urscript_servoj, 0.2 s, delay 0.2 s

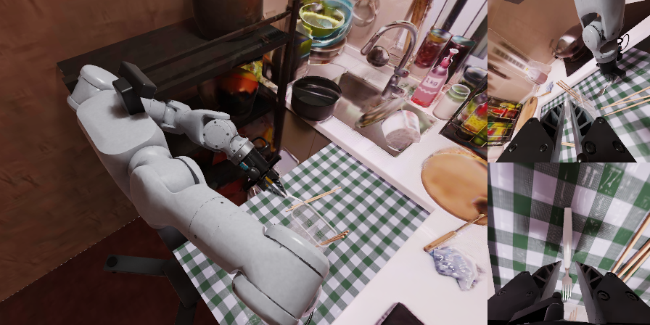R joints -112 19 39 -107 -93 -5 -3, 168 -466 33, 17 5 -98, -27 96 0, 23. L joints 48 -84 -21 -114 15 46 -38, 276 -280 306, 25 -85 -47, -76 13 -64, 8. Camera -65 -520 966, 39 48 -79, 78 -63 0
servoj([-1.9508, 0.3403, 0.6840, -1.8654, -1.6279, -0.0873, -0.0536]) # right
rq_move(184) # right
servoj([0.8384, -1.4622, -0.3611, -1.9946, 0.2677, 0.7964, -0.6592]) # left
rq_move(231) # left

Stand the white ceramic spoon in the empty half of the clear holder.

rq_move(181) # right
servoj([0.8020, -1.6435, -0.4937, -1.7931, 0.1374, 0.9442, -0.7551]) # left
rq_move(255) # left
